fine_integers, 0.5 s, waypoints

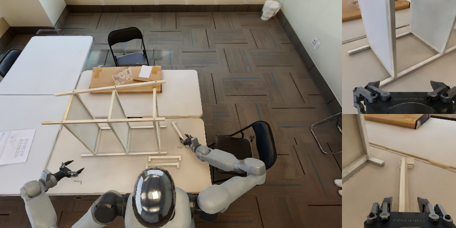R 561 -155 44, 72 39 -57, 48 -88 0, 50. L 298 576 150, 69 -42 -59, -51 -86 2, 102. Camera -97 -46 1387, 55 -1 -84, -1 -100 1
56149,-15487,4359,-25166,-6431,-13148,5006,29807,57564,14954,25080,-6752,12626,10178

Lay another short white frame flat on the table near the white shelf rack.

56266,-15459,3288,-25139,-6544,-13097,775,29807,57564,14954,25080,-6752,12626,10180
